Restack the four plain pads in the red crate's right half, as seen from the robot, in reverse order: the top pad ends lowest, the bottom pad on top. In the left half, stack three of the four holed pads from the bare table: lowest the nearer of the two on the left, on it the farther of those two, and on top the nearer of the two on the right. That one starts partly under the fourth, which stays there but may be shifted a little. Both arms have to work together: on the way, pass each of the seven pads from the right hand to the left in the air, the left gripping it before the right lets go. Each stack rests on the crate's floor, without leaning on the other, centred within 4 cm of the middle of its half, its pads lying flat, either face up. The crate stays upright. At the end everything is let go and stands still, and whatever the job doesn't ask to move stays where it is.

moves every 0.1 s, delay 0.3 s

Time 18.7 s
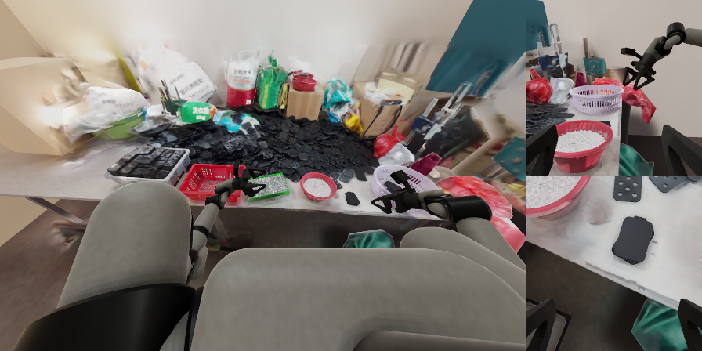C546 R623628342478578559594500535090e605588232 L503613359596472499499500400078e450599274

B519503500
B520503500
B520502500
B520502500
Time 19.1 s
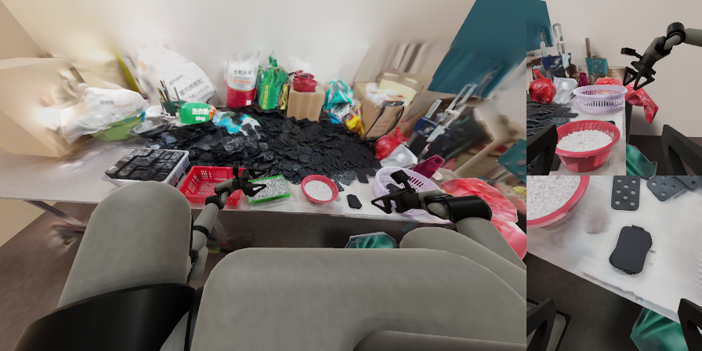C547 R621630340478578559594500535090e604589230 L502615356596472499499500400078e449600270

B520502500
B519503500
B519503500
B519503500
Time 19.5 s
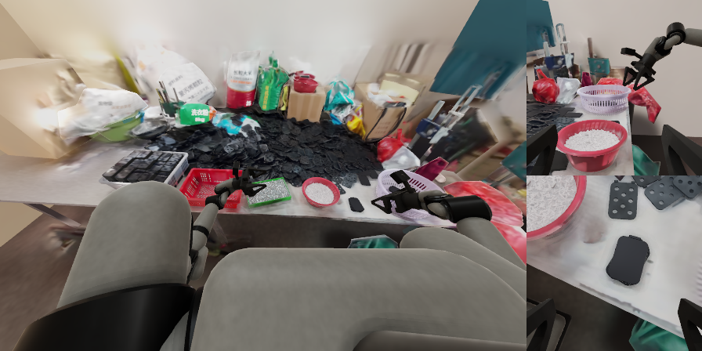C546 R622632343478578559593500536090e605591233 L503616358596472500500500400078e450602273

B519503500
B520503500
B520503500
B520502500
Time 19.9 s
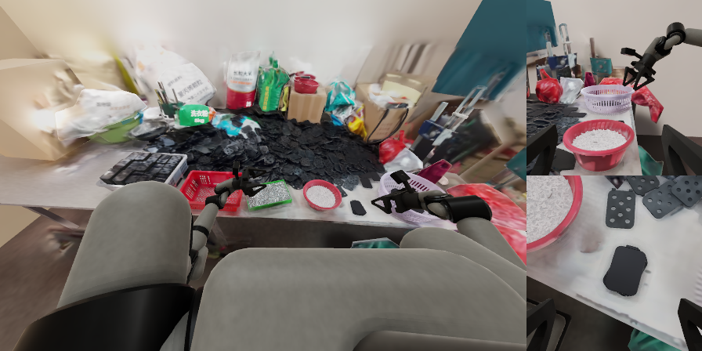C546 R623629339478578559594500534090e605589229 L504614356596472498498500400078e450600271

B520502500
B519502500
B519503500
B519503500
